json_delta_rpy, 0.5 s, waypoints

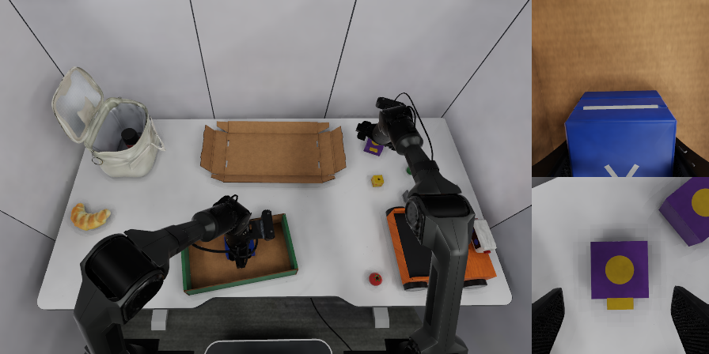R 571 -323 72, 39 -17 -91, -40 -92 0, 75. L 264 81 21, 0 -2 -100, -99 -14 0, 52. Camera 10 19 856, 49 -1 -87, -1 -100 0

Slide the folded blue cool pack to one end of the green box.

{"left": {"position": {"x": -8.9, "y": -14.1, "z": 7.2}, "rotation": {"roll": -0.4, "pitch": 0.6, "yaw": 25.2}, "grip": 0.12}}
